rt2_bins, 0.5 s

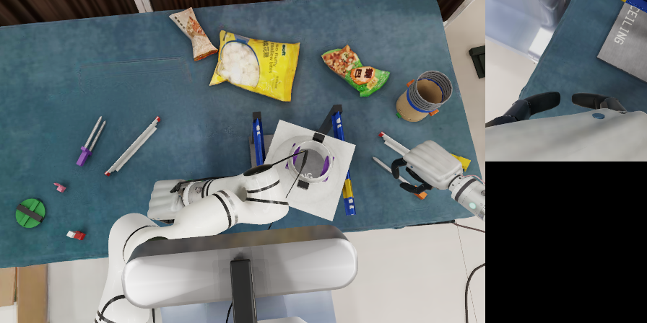R 330 -387 170, -18 38 -91, 90 44 0, 13, tips 2 103 113, -13 117 145, -18 69 92, -34 75 80, -50 77 69. L 341 103 187, 12 -29 -95, 23 94 -26, 27, tips -1 97 119, 17 123 146, 21 69 88, 37 74 78, 53 78 69. Camera 199 -6 1119, 22 -3 -97, -11 -99 0

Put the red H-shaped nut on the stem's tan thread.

0 128 128 128 128 128 128 214 128 128 128 128 128 128 128 128 128 128 128 128 128 128 128 128 128 119 128 128 128 255 128 128 128 128 128 128 128 128 128 128 128 128 128 128 128
